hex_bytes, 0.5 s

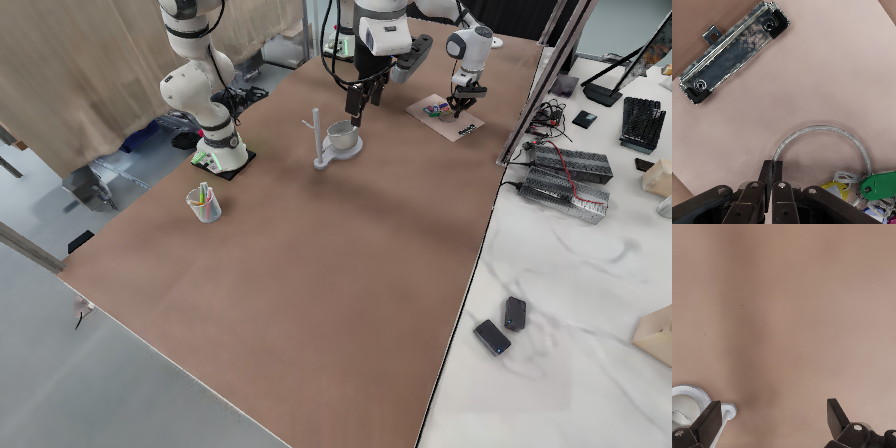R 58 415 609, -6 100 4, -52 0 -85, 88. L 540 851 1241, 0 100 -1, -100 0 4, 5. Camera 868, -2 81 59, 100 2 0

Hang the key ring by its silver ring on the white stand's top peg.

80080080080080080000C8C2B364296E98F75EAFFF
